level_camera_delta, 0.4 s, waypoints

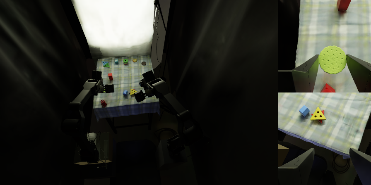R 28 766 481, -23 87 43, 89 0 46, 56. L -290 841 560, -5 87 50, 100 1 9, 39. Camera 933, -2 84 54, 100 3 0

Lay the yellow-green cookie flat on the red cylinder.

R500500500500500500499 L500494463498500500461
